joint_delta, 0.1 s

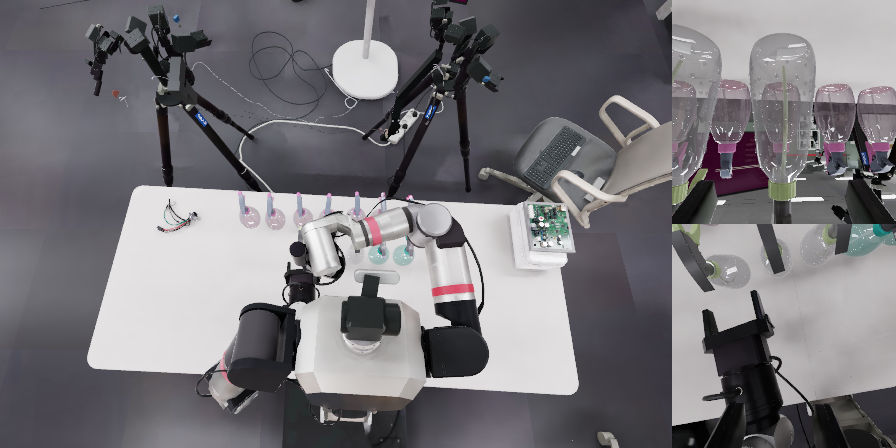R joints -113 -21 71 -104 -93 91 34, 203 99 363, 0 0 -100, -24 -97 0, 42. L joints 11 25 -41 -116 115 -49 7, 261 183 146, 85 11 -51, -13 99 -1, 85. Camera -6 52 1386, 32 2 -95, 5 -100 0

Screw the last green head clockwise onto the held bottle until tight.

L521507491469495488514501
